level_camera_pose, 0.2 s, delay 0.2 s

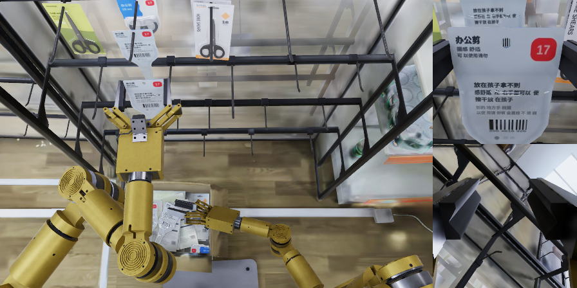R -161 1309 251, -94 20 27, -33 -71 -63, 44. L -163 720 410, -6 16 99, 100 1 5, 83. Camera 1909, -1 94 35, 100 1 0
R460827313406520527467429437044 L459680353494516599600501505083

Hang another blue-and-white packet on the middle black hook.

R460827313406520527467429437045 L455665353495517598600501505070
